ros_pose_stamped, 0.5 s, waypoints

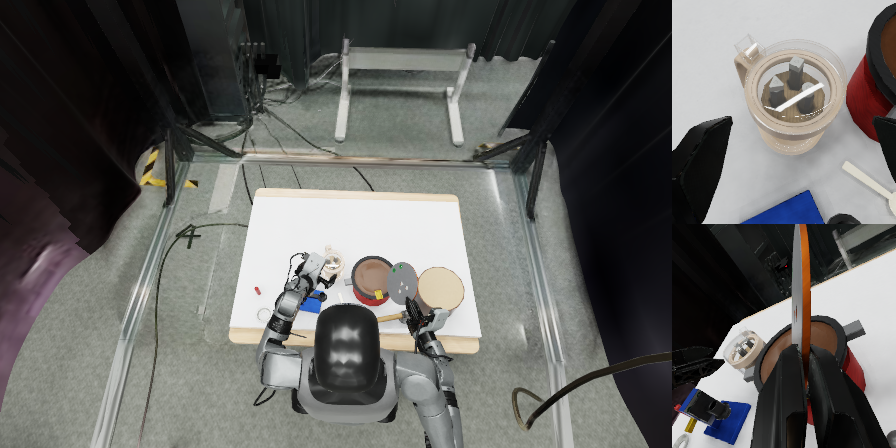R 219 -174 209, 95 31 -11, 20 -81 -56, 4. L 337 73 150, 68 -45 -58, -56 -83 0, 81. Camera -124 22 1224, 50 1 -87, 2 -100 0
right_pose: {position: {x: 0.2193, y: -0.1742, z: 0.2092}, orientation: {x: -0.738, y: 0.103, z: -0.600, w: 0.292}}
right_gripper: {position: 0.0040}
left_pose: {position: {x: 0.3366, y: 0.0725, z: 0.1499}, orientation: {x: 0.851, y: -0.257, z: 0.437, w: 0.134}}
left_gripper: {position: 0.0809}

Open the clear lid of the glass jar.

right_pose: {position: {x: 0.2264, y: -0.1419, z: 0.2100}, orientation: {x: -0.655, y: 0.265, z: -0.507, w: 0.494}}
right_gripper: {position: 0.0000}
left_pose: {position: {x: 0.3367, y: 0.0728, z: 0.1500}, orientation: {x: 0.851, y: -0.257, z: 0.437, w: 0.134}}
left_gripper: {position: 0.0816}
